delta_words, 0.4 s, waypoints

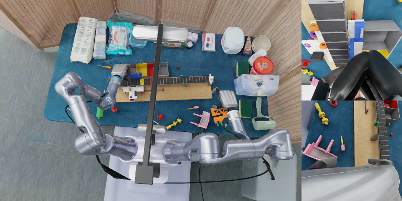R 352 1138 351, -53 83 18, -4 -24 97, 69, tips -16 86 133, -23 146 134, -28 81 85, -45 82 78, -63 85 73. L -126 1187 511, 52 86 1, -2 0 100, 7, tips -6 95 112, 14 110 142, 16 84 79, 34 89 74, 51 87 66. Camera 1304, 0 96 29, 100 0 0

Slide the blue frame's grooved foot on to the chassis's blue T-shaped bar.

R right 0 tipaway 0 open 6t500501499i500499500 L left 2 down 1 tipaway 0 close 7t500500500i500500500
